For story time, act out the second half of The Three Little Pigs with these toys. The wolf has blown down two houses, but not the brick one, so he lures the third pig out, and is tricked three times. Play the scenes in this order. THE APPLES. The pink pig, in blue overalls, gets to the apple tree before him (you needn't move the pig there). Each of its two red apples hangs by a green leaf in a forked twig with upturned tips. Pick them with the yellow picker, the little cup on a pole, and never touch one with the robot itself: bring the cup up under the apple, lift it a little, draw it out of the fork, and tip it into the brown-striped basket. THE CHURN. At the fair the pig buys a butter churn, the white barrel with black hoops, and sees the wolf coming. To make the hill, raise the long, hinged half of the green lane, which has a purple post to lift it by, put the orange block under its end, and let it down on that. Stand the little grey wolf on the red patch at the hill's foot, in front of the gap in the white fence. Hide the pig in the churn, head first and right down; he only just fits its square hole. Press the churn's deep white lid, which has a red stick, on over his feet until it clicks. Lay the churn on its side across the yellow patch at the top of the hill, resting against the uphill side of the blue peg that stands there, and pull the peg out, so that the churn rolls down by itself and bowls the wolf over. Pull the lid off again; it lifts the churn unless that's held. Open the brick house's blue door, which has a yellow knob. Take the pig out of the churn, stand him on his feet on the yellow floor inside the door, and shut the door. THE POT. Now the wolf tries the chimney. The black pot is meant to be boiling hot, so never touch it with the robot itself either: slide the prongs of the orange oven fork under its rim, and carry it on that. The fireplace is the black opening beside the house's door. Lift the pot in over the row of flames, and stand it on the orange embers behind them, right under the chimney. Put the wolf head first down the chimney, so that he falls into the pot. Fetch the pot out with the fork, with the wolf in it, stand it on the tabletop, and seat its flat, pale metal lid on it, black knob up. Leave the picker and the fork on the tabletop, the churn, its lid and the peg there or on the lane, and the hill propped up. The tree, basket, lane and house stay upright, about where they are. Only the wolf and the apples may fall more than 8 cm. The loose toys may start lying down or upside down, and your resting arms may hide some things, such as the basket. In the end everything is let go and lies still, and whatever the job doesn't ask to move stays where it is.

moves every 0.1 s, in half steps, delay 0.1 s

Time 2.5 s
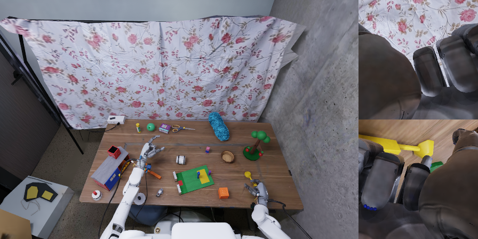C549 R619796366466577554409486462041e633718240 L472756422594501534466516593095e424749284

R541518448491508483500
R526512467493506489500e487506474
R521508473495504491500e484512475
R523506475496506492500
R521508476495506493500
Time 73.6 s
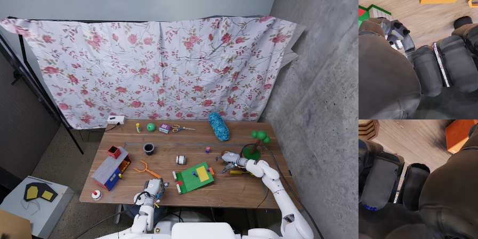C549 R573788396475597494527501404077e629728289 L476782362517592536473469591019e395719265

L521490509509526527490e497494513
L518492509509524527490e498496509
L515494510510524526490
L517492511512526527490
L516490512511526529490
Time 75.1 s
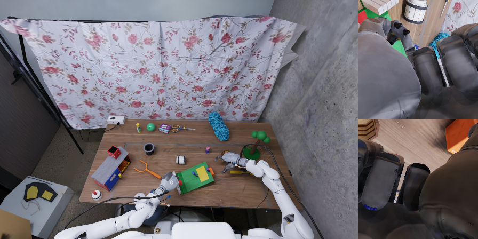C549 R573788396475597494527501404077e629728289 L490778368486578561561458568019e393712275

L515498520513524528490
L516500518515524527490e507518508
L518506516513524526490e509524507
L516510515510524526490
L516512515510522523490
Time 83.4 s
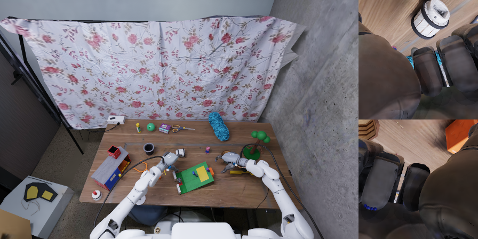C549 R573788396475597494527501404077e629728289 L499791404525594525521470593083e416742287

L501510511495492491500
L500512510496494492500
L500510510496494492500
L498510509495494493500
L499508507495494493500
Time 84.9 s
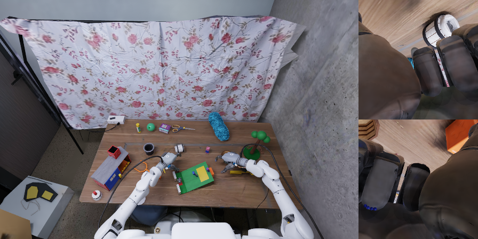C549 R573788396475597494527501404078e629728289 L499794409534591523508473596083e421746288

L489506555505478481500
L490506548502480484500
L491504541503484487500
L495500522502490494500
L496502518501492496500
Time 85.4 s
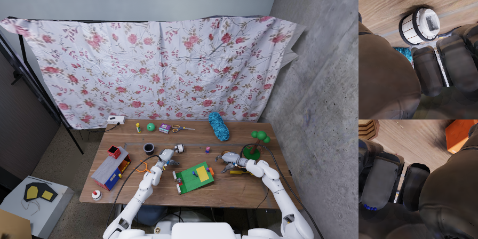C549 R573788396475597494527501404078e629728289 L497795419541586532490470595083e428749290

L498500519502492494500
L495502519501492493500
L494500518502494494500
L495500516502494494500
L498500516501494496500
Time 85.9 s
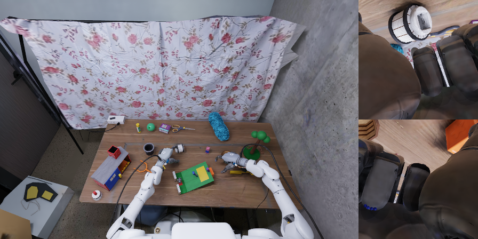C549 R573788396475597494527501404078e629728289 L496795424543583536482469593083e431750291

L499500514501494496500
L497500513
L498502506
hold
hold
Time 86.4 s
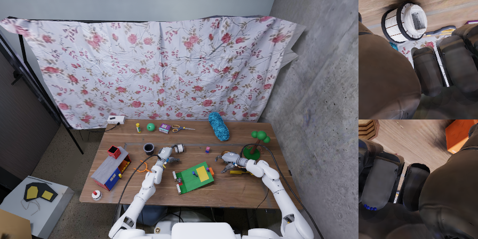C549 R573788396475597494527501404078e629728289 L495795426544582537478469593083e434751293

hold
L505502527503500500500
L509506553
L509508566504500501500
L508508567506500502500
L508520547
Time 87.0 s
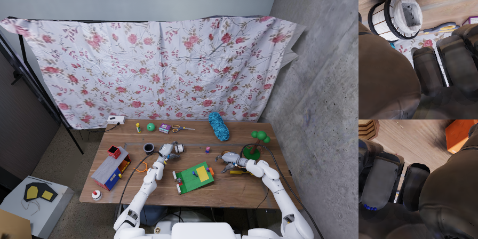C549 R573788396475597494527501404078e629728289 L497797436544580540478467592083e438749301

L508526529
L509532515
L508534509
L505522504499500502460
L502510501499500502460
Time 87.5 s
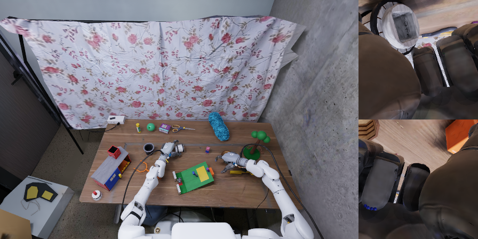C549 R573788396475597494527501404078e629728289 L499803442544580540478466591071e445746310

L500500500502500501460
L500500500502500501460
L500502500500500500460
L500502500500500500460
L500484500
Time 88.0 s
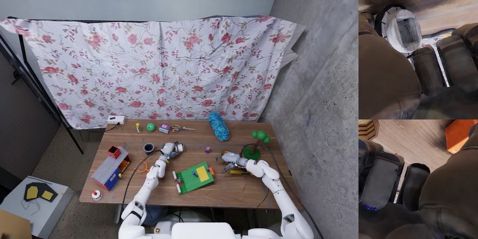C549 R573788396475597494527501404078e629728289 L499803442543580541478466591057e445746310

L501466498
L497454500
L494454501
L496472499
L496488499
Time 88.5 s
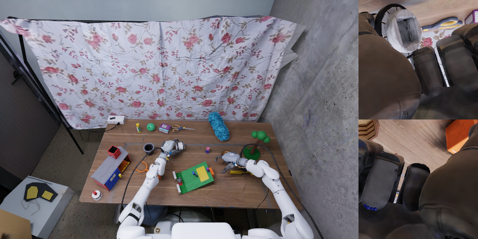C549 R573788396475597494527501404078e629728289 L500795442543580541478465591057e442747307

L496502499
L494502501
L494502501
L494500501
L497500500
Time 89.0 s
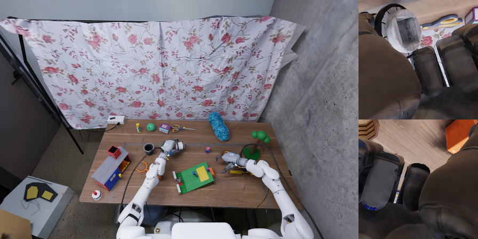C549 R573788396475597494527501404078e629728289 L499795442543580541478466591057e442747307

hold
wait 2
L497500498503506515490
L494500495505512529490
L494496495508514535490
L497492498510514536490
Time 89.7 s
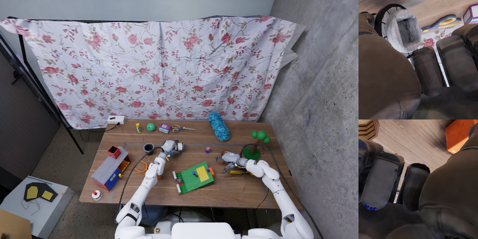C549 R573788396475597494527501404078e629728289 L498796441534585540488461591057e439746307

L499494494508514535490
L499492494508514535490
L497494495508514535490
L497494495508514535490
L495494496508514535490
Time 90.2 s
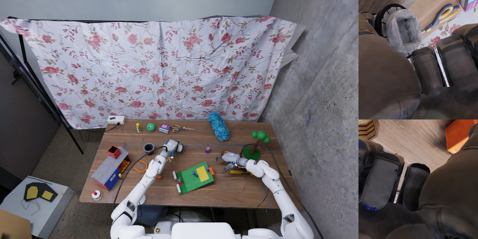C549 R573788396475597494527501404078e629728289 L496796439509589544515455588057e433742309

L497492498510514533490
L498492496510514533490
L497494495508514535490
L497494495508514535490
L498494496508514535490
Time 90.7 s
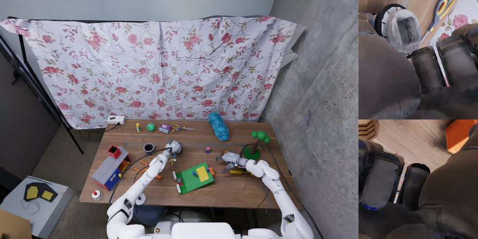C549 R573788396475597494527501404078e629728289 L494795437487585551539457581057e429739311

L498494496508514535490
L498494496508514535490
L497494495508514535490
L497494495508514535490
L497496495508514535490
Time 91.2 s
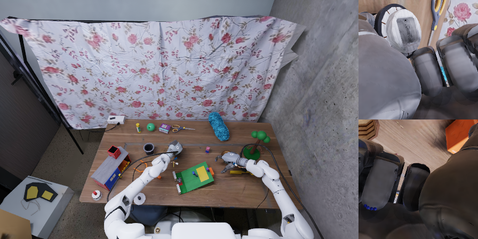C549 R573788396475597494527501404078e629728289 L492795436468574560561468572057e426735314

L497496495508514535490
L497494495508514535490
L495494496508514535490
L497494498508514535490
L495494496508514535490
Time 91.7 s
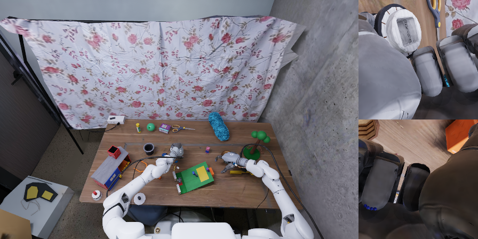C549 R573788396475597494527501404078e629728289 L491795434457559568576483563057e425732316

L498504496507512526490
L498514499505508517490
L498516499501504511490
L502512501
L505510504
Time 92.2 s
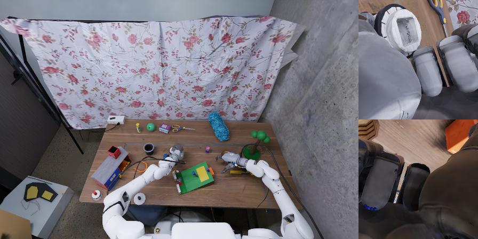C549 R573788396475597494527501404078e629728289 L490798433452548573582495557057e425730318

L502512504
L502514501
L501512498
L503508500500500500532
L502502501500500500532
